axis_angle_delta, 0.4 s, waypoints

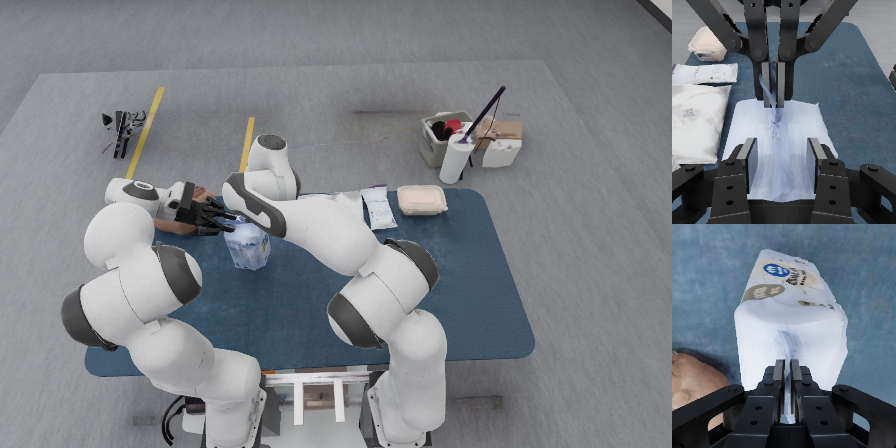R 455 204 328, -1 34 -94, -100 -5 0, 4. L 446 267 312, 2 -86 -51, -100 -3 1, 35. Camera -199 -46 1258, 56 -1 -83, -1 -100 1

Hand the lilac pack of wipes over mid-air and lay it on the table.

right position: 0.0 0.0 0.0; gripper: 0.0
left position: 0.5 -0.3 0.2; rotation: -0.52 -0.29 0.80 1.4; gripper: 0.0
